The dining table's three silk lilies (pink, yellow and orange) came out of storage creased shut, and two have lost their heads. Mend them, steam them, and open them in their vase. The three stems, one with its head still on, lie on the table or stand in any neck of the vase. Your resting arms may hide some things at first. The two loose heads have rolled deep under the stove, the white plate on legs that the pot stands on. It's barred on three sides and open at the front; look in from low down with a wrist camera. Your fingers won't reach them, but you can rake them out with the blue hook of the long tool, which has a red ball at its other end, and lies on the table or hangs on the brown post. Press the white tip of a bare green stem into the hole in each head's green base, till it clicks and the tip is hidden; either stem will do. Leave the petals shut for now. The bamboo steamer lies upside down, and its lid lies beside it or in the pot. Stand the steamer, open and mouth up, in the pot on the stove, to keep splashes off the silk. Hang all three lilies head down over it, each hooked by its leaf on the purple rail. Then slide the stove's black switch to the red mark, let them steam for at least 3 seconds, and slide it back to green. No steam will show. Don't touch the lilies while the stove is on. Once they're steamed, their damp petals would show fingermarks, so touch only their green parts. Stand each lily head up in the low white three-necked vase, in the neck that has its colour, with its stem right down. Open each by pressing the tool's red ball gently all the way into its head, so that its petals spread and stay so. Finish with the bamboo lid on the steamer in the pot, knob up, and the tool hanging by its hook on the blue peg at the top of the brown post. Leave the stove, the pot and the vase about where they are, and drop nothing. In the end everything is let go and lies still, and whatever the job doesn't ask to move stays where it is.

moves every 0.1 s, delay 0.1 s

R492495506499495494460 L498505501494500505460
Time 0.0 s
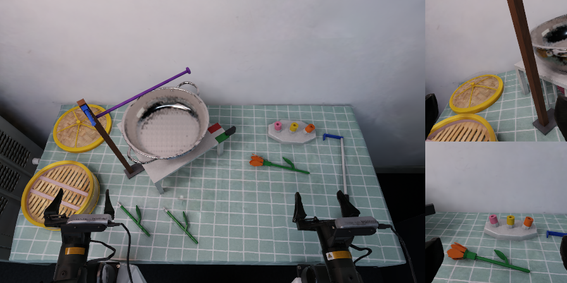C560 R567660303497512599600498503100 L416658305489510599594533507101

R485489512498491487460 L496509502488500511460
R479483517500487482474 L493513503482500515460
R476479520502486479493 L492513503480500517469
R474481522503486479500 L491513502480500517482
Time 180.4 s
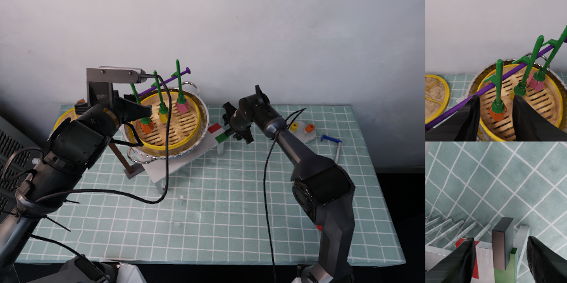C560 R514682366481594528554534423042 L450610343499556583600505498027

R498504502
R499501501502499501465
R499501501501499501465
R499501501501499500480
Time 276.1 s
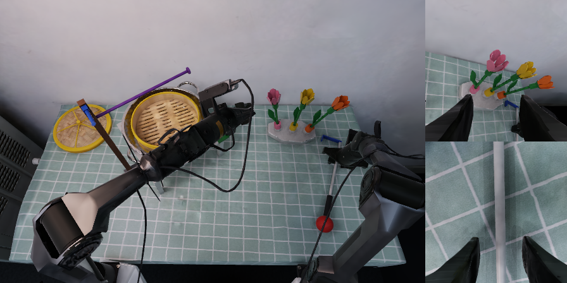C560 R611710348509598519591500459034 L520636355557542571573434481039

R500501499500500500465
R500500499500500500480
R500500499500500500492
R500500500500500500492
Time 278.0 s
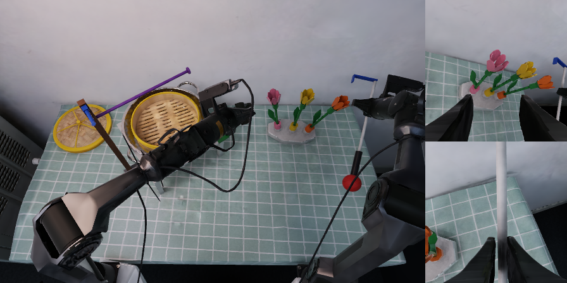C560 R621658372519579558595500469008 L520636355557542571573434481039

R487421523521495492492
R482420523523494492492
R478419521524494493492
R476418518524494493492
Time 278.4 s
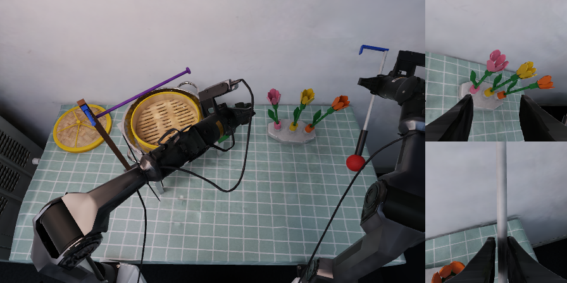C560 R618637380521564574596499473008 L520636355557542571573434481039

R475417514524495494492
R473416511524495494492
R472416506525495494492
R471416503526495495492
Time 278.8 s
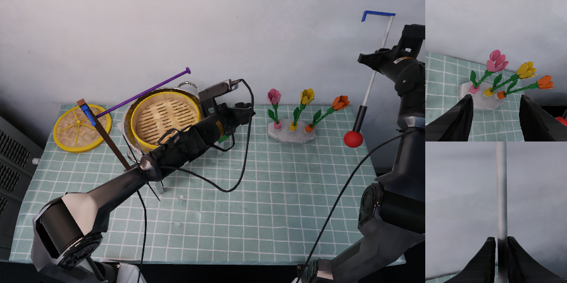C560 R610616387520545587598498479008 L520636355557542571573434481039

R469419499527496495492
R467422497528497495492
R465431494528497496492
R464440492528498497492
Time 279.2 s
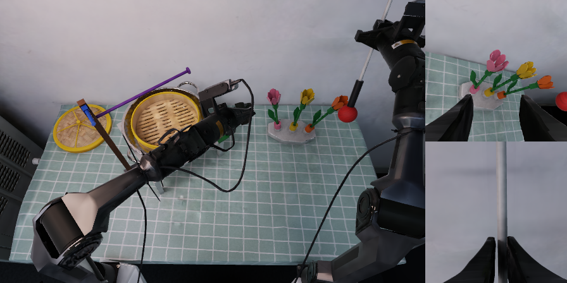C560 R600595390517520597599499483008 L520636355557542571573434481039

R462456490527497497492
R463468488525497498492
R471475488520497497492
R476479487517497498492
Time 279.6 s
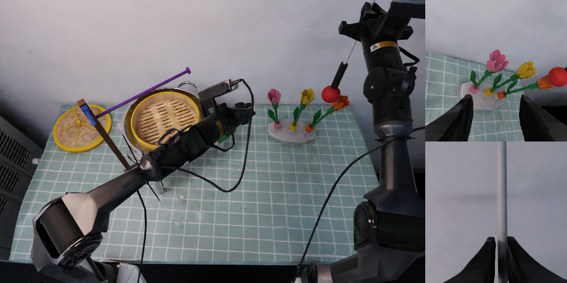C560 R587586389513495599599500487008 L520636355557542571573434481039

R479481485514497498492
R482483485512497498492
R485484486511497498492
R487484487510497498492
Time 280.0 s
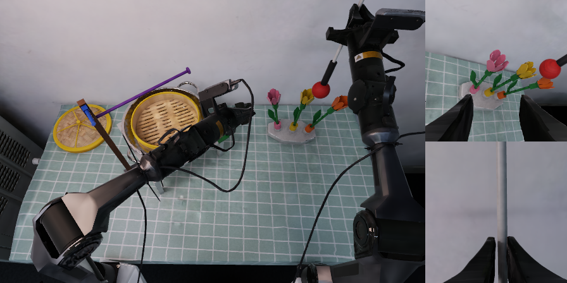C560 R581586387509485598600500490008 L520636355557542571573434481039

R489484488509498499492
R490484489508498499492
R491484489508498499492
R491484489508498499492
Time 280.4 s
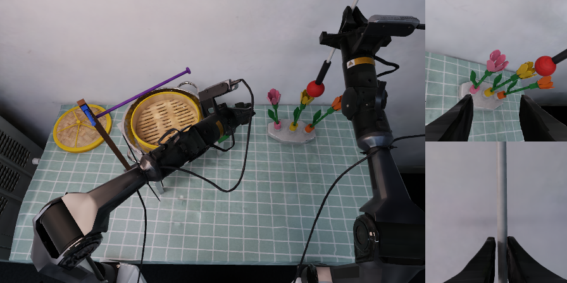C560 R577586386507480598600500493008 L520636355557542571573434481039

R492484489507499499492
R495483490506499499492
R497483491505500499492
R499483492505500499492
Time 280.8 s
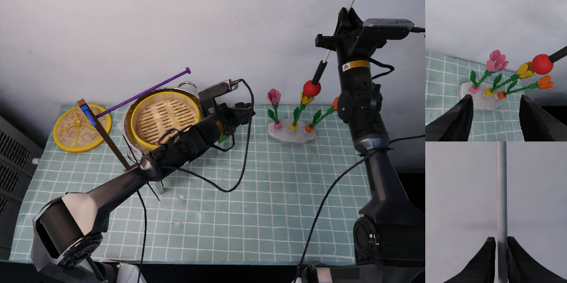C560 R574586385505478597600500495008 L520636355557542571573434481039

R500484492505500499492
R501484492505500499492
R500484492505500499492
R500486493504500500492
R500490496
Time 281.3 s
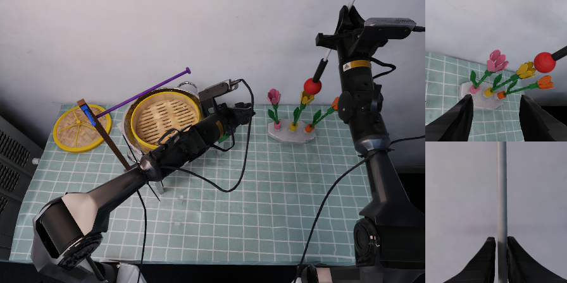C560 R574584384504475597600499495008 L520636355557542571573434481039

R500494498
R500496499
R500498500
hold
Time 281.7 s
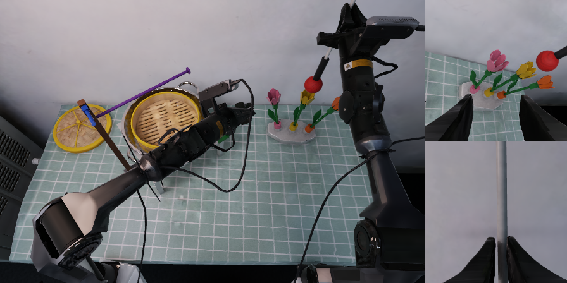C560 R574583384504474596600499495008 L520636355557542571573434481039

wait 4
R500505504499500499492
R500510507498500499492
R501515510496500500492
R501521513495500500492
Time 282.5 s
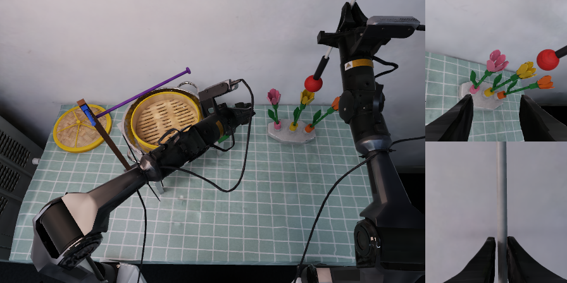C560 R574583384504474596600499495008 L520636355557542571573434481039

R501525514494500500492
R501528514493500500492
R501529513493500500492
R501532513492500500492
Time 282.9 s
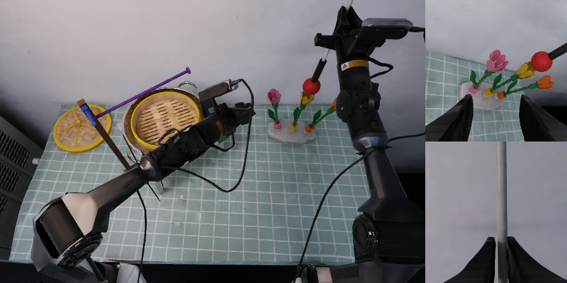C560 R574587387505477597600499495008 L520636355557542571573434481039

R501527510493500500492
R501525509494500500492
R501528510493500500492
R501531511493500500492
